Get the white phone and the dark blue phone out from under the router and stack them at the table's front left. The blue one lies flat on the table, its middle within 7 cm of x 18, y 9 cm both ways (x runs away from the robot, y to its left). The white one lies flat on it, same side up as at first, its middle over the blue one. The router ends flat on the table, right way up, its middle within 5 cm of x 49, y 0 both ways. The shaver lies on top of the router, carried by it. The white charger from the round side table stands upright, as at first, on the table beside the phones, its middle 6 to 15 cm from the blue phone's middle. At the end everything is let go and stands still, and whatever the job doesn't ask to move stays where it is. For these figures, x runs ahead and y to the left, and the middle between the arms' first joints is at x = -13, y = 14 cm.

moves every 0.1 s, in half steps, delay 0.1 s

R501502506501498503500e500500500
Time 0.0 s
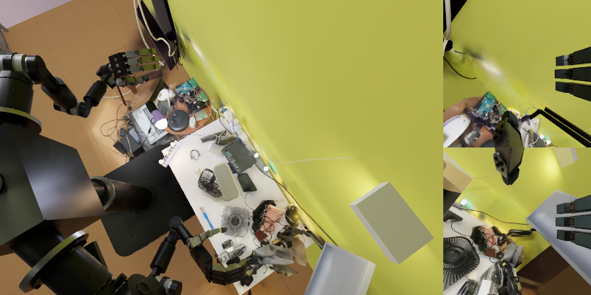C575 R504745212580535549449498586114e428744172 L400746418565563543554422532114e322745365

R503514518498496511500e496500500 L503496499
R509524539495492520500e495500504 L503496499
R509530562495486527500e495500504
R503532582492480532500e494500506
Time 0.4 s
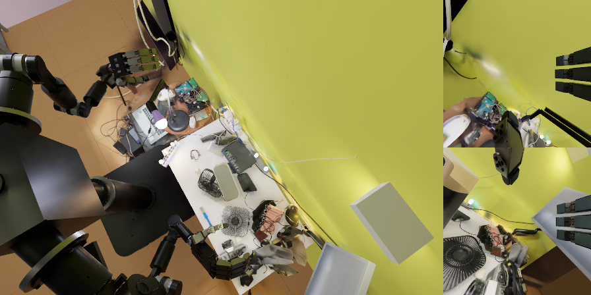C575 R506749221572546552444494582114e428744172 L400746418565563543554422532114e322745365

R496532601488474535500e492500505
R483528619483468534500e493500507
R466520632477464533500e492502509
R448508637476460527500e492502509
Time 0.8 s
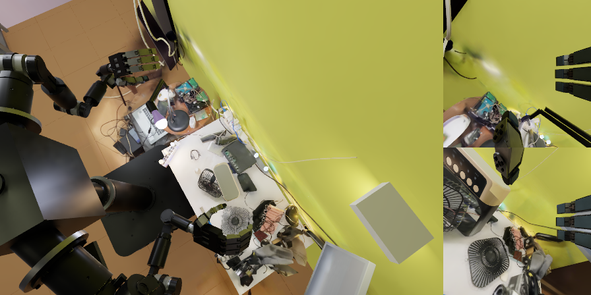C575 R503755246545569557429488569114e427744174 L400746418565563543554422532114e322745365

R431494638475454522500e493500507
R418482633472452515500e494500506
R408468619471452505500e493500507
R402456606473452498500e493500507
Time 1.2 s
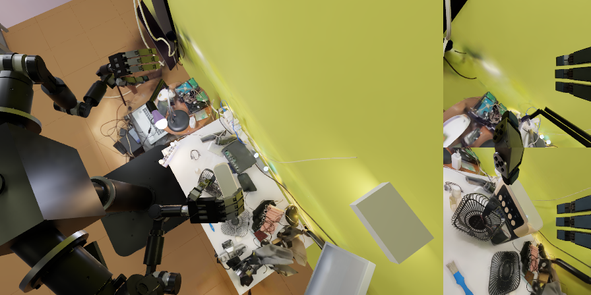C575 R487750274517584551410492543114e426745176 L400746418565563542554422532114e322745365

R405450589475456494500e493500507
R408448573479460489500e493500507
R418448557485466486500e494500506
R434456539487474487500e494500506
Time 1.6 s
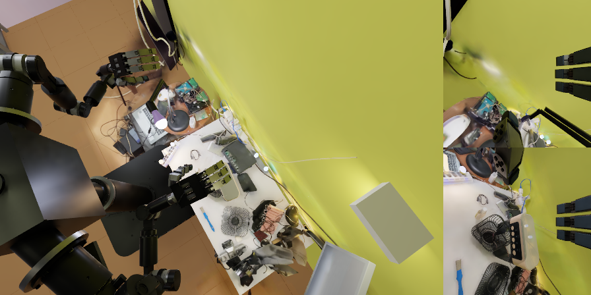C575 R470740289511591541402504518114e426745177 L400746418565563542554422532114e322745365

R449466525490482489500e495500504
R470480514496490495500e496500502
R488494504e496500500
R496502500
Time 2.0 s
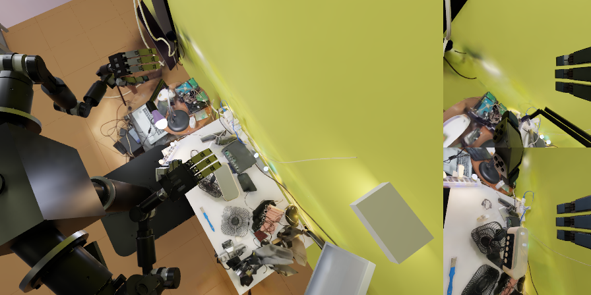C575 R462733295513592538401512506114e426745178 L400746418565563542554422532114e322745365

R497504498
R498504499
R498504499
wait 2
R500508504497498501500e502500501
R501528514491496504500e506500509
R499554528486494508500e512502519
R499578537479492511500e518502528
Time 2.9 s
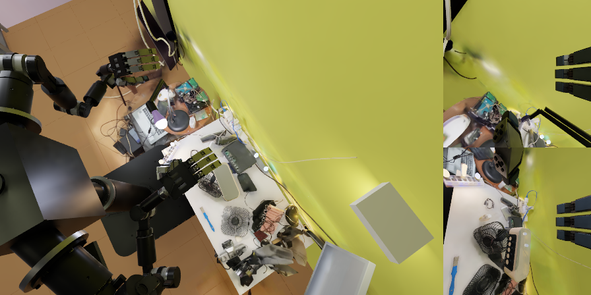C575 R461738297510594533401509503114e426745179 L400746418565563542554422532114e322745365

R497598543473488514500e521502534
R497608547469486516500e526500542
R498612546467486515500e528498546
R499612544469486516500e532496548
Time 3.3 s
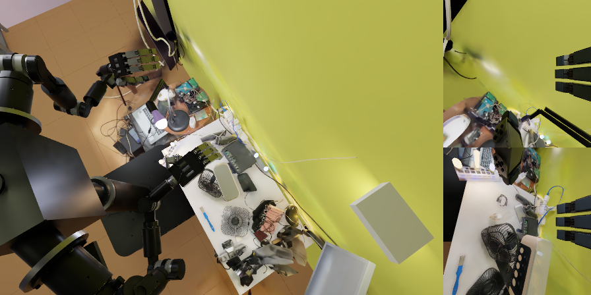C575 R461763307497600509400498492114e432745188 L400746418565563542554422532114e322745365

R500608538468486518500e532494548
R502600532471486517500e532492548
R505588526473486516500e532490543
R507576519476488516500e527490540
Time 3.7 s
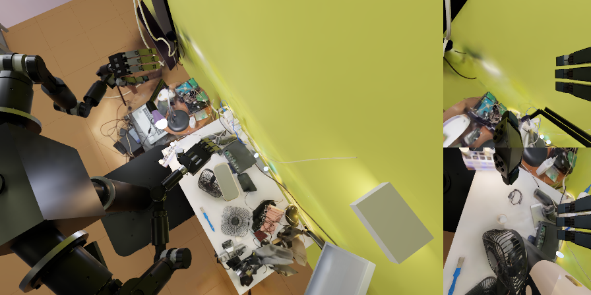C575 R462785314485598485403483484114e438743198 L400746418565563542554422532114e322745365

R507560519482492515500e525490536
R506546513486494510500e521490531
R506530509490494508500e515492521
R504516505494496506500e509496512
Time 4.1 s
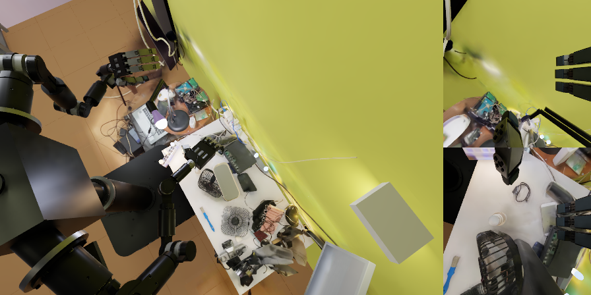C575 R463796316479594473406473481114e443742204 L400746418565563542554422532114e322745365

R501506503e503498507
hold
hold
hold
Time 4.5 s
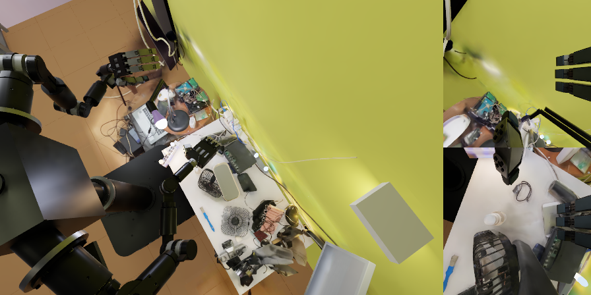C575 R463796316478593472406472481114e444741205 L400746418565563542554422532114e322745365

hold
R499510497
R499518497
R500520496
R500518496501498498500e483504494
R499518497e478504494
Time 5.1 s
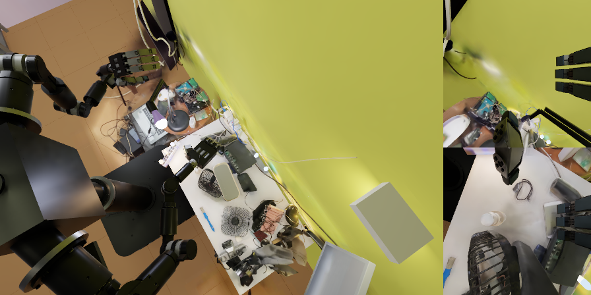C575 R464799316478594472406472480114e443741204 L400746418565563542554422532114e322745365

R499516497
R500514496
R500512496
R501510498
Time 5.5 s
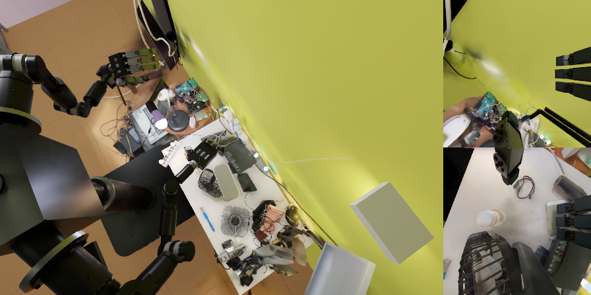C575 R464803316478594473406472480114e441742204 L400746418565563542554422532114e322745365

R501510498
R501508498
R499508497501498498500e486502496
R498508499e486502496
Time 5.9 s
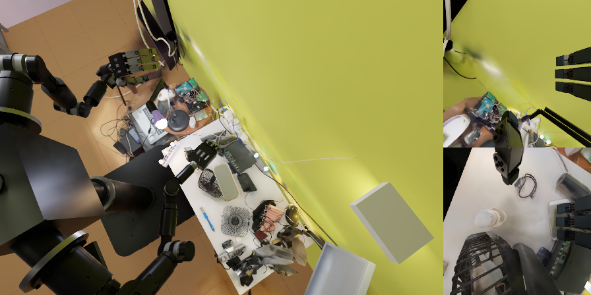C575 R464805315479594472406473479114e441742203 L400746418565563542554422532114e322745365

R498508499
R500506500
R500506500
R500504500
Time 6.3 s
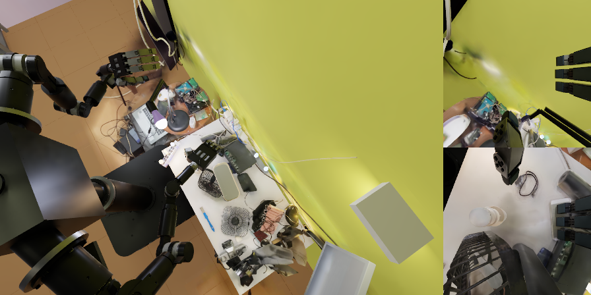C575 R464807315479594472406473479114e439742203 L400746418565563542554422532114e322745365

R500504500
R500504500
R500504500
R500504500
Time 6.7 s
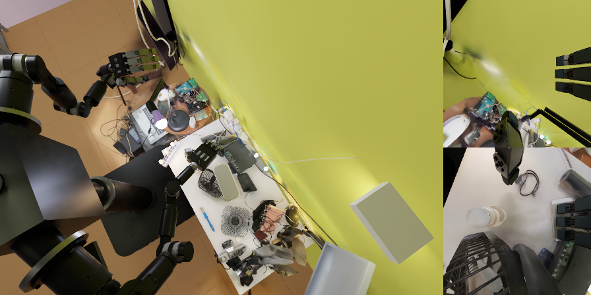C575 R464807315480594473406473479114e440742203 L400746418565563542554422532114e322745365

R500504500
R500506500
R500506500
R501506498e488500500
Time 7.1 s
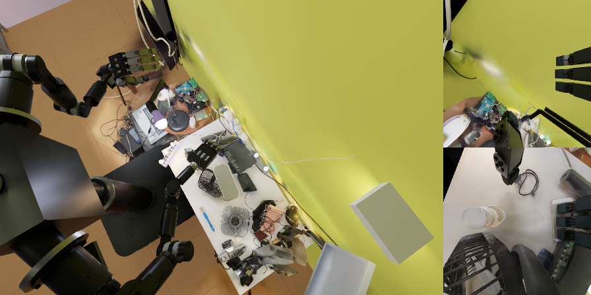C575 R464808315480594473406474479114e439742203 L400746418565563542554422532114e322745365

R501504498e488500500
hold
hold
hold
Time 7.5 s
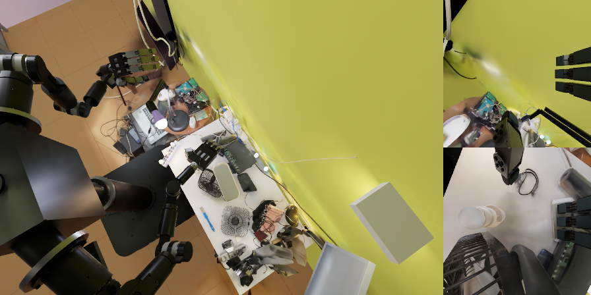C575 R464808315480594473406474479114e438742203 L400746418565563542554422532114e322745365

hold
R498510499
R500518500
R491510492499504502500
R482500484497506501500
R477500481496508502500
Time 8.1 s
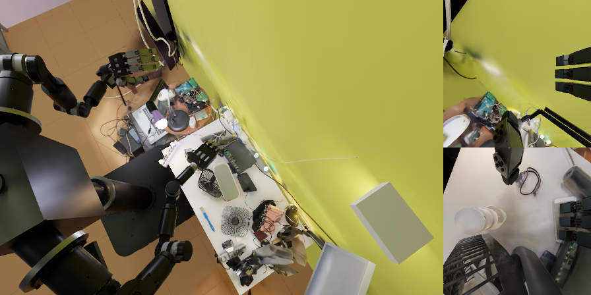C575 R462810314479594473406473481114e437742203 L400746418565563542554422532114e322745365

R477500481498508503500
R478498482498506503500
R479500480496506502500
R478500482498508503500
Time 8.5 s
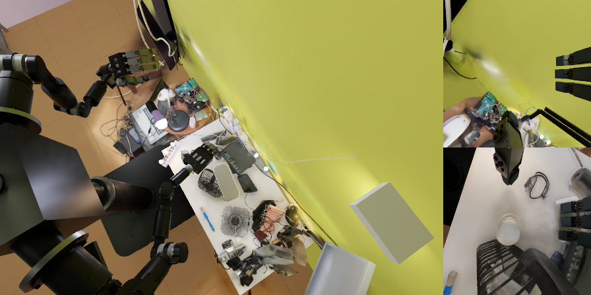C575 R458809311476593472405471485114e433743201 L400746418565563542554422532114e322745365

R478500482499508502500
R479500480497506501500
R481500481497506501500
R487500490
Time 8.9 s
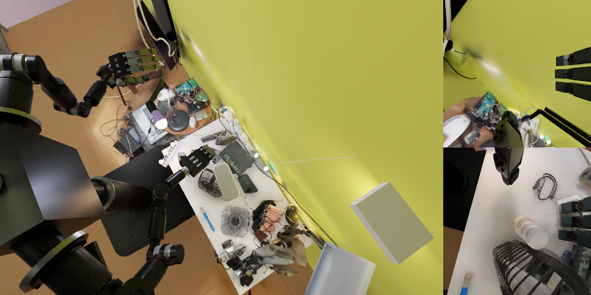C575 R453809307473592473405470491114e428743200 L400746418565563542554422532114e322745365

R489500491499502502500
R487500487499504502500
R487500487
R488500488499504502500
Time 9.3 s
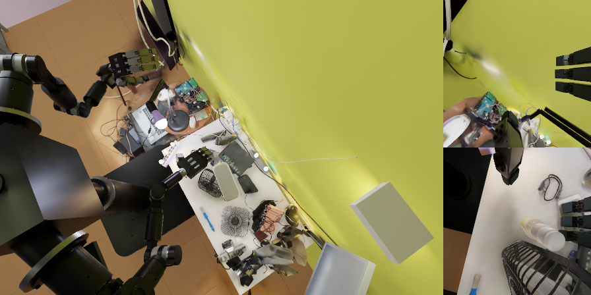C575 R450809305472592473405469493114e426743198 L400746418565563542554422532114e322745365

R488500488
R494502491
R498490496
R501476498
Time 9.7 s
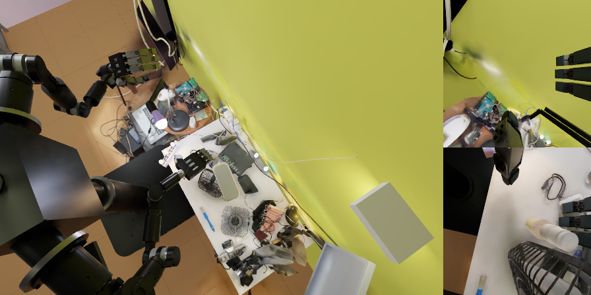C575 R449808303471592472405469495114e425743197 L400746418565563542554422532114e322745365

R500474500
R499474502
R500480500
R500492500
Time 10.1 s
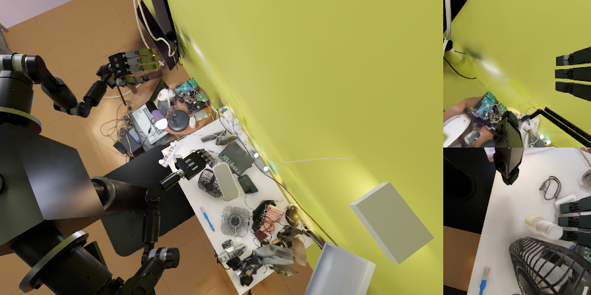C575 R449803303471592472405469495114e424743196 L400746418565563542554422532114e322745365

hold
hold
hold
R511504505499498494489
R520508510496496491489
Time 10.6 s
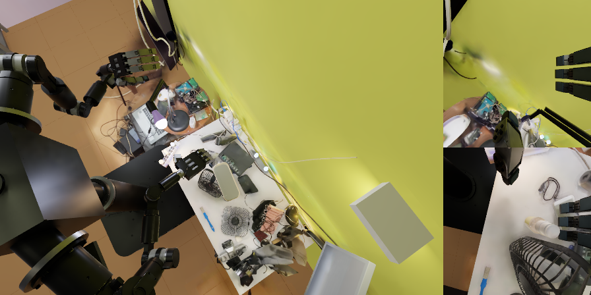C575 R450804302472592471405470495101e424743197 L400746418565563542554422532114e322745365

R524508510496494488500
R525506513496494488500
R525508513496494488500
R514506508497496493500
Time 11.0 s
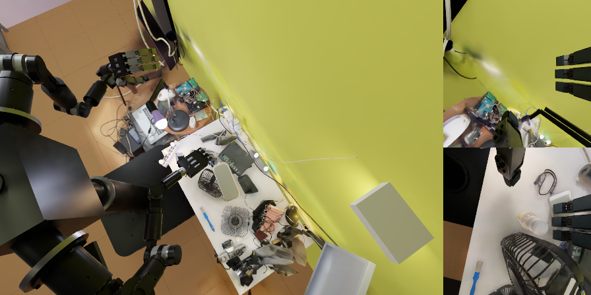C575 R455805304480593468403477493104e427743199 L400746418565563542554422532114e322745365

R514504508497496493463
R520506510497494489463
R523508512497494489500
R525508513497494489500
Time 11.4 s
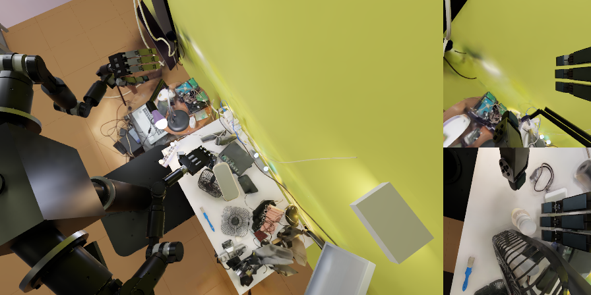C575 R459807307489593465402484489066e429742202 L400746418565563542554422532114e322745365

R526508511496496488500
R520506510497496489500
R520506510497496489463
R523508512496496488463
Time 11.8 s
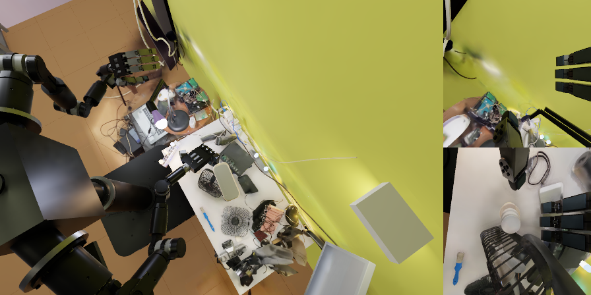C575 R464809309498593462401492486024e432742206 L400746418565563542554422532114e322745365

R525508513497494489505
R523506512497494489500
R522506514496496488500e493494519
R520506510496496491500e490494517
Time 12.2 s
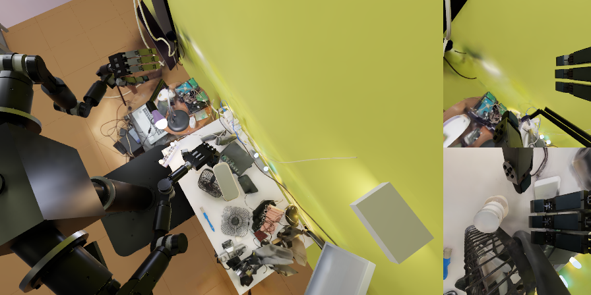C575 R469811311507591460401500483028e433741209 L400746418565563542554422532114e322745365

R517506510496494491495
R523508512496496488500
R525508513497496486500
R524508510497496486500
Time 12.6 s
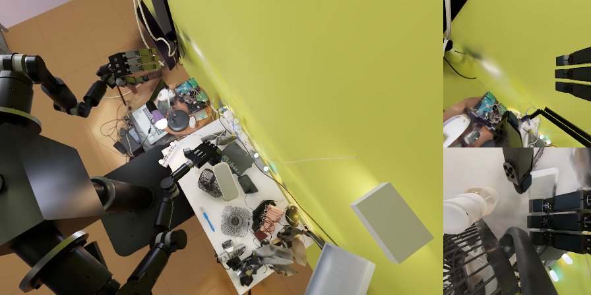C575 R473812313514590458402506480023e433739213 L400746418565563542554422532114e322745365

R523506512496496488500
R521506511496496491500
R520506513497496489500e487488525
R521508511496496488500e482482533
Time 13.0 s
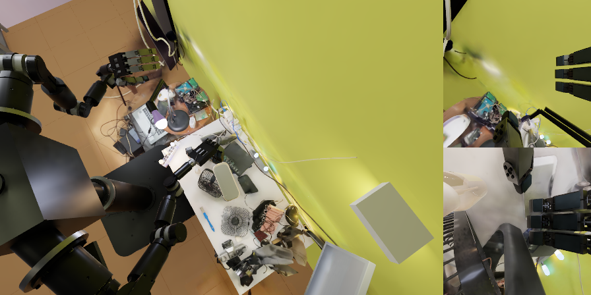C575 R478814316524587456404515477023e433736219 L400746418565563542554422532114e322745365

R511502509498496492500
R502510504
R502520501
R500518500
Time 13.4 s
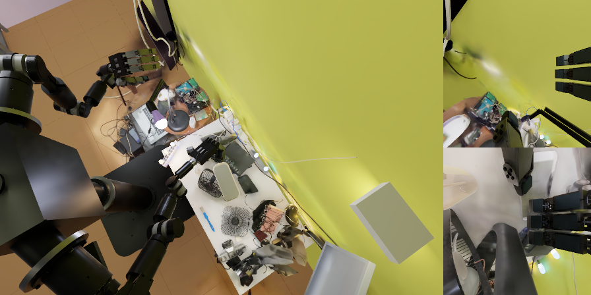C575 R480816318527586457405518476022e430734224 L400746418565563542554422532114e322745365

R499504502504502498511
R501492498509504496511
R499492497508502498512e503506488
R500498496507502500508
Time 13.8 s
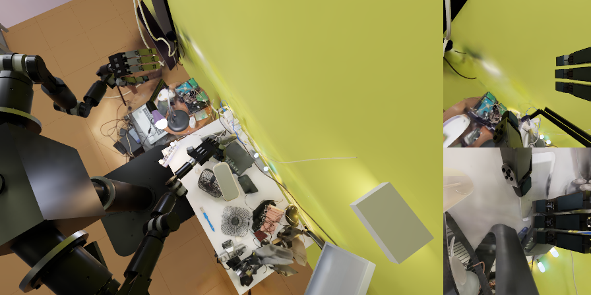C575 R480815318529587461405521478040e428732227 L400746418565563542554422532114e322745365

R502496497507502500513
R502494497506504499511
R502496497504504500514
R499496497504504500510
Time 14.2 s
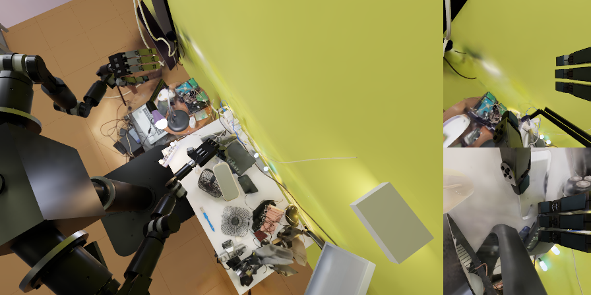C575 R480814317528589464404522481057e428733226 L400746418565563542554422532114e322745365

R501498494503506502513
R500498496503504502510
R502498497503504502510
R502496497502504501507e497500498
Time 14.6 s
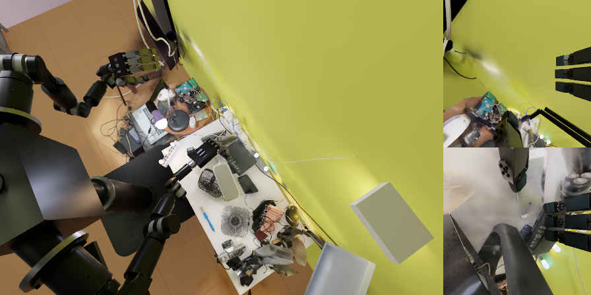C575 R481813317526591466404522485079e428734224 L400746418565563542554422532114e322745365

R498486496500502500507
R494478494500500500505
R495478492
R497482493e489510477
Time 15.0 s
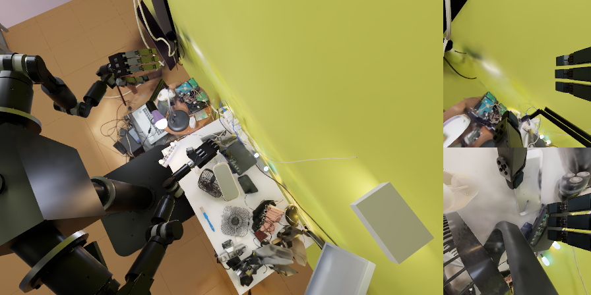C575 R480809316525591466403522486086e429736220 L400746418565563542554422532114e322745365

R499492497e482502491
hold
hold
hold
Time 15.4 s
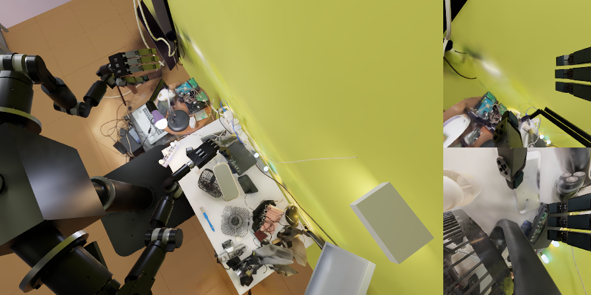C575 R480808315525591466403522486086e427737218 L400746418565563542554422532114e322745365

hold
R489502495487502506500
R477504491475504513500
R477504495481502512500
R477504495481502512500
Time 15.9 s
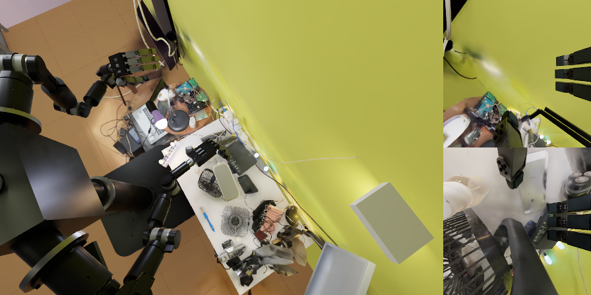C575 R477809314520587454402514486086e425735219 L400746418565563542554422532114e322745365

R475504491476502516500
R477504495484502514500
R488514500497502505500
R497522501
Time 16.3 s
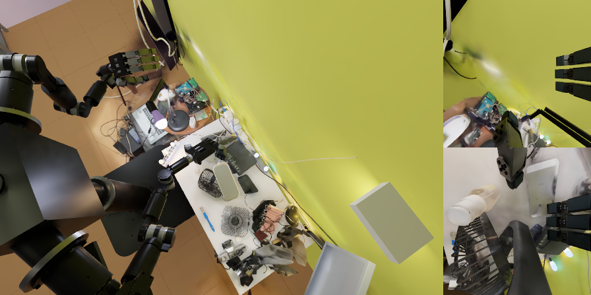C575 R473810312513582444401506486086e422733223 L400746418565563542554422532114e322745365

R502524501
R500518500
R494508494
R487502490500502500500
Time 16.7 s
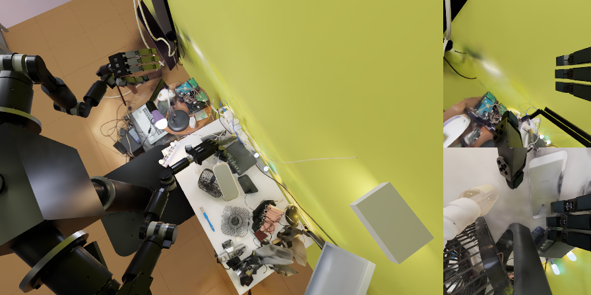C575 R473813312513582444401506486086e422732224 L400746418565563542554422532114e322745365

R487502487499504502500
R487502487
R488502488502504501500
R491502495
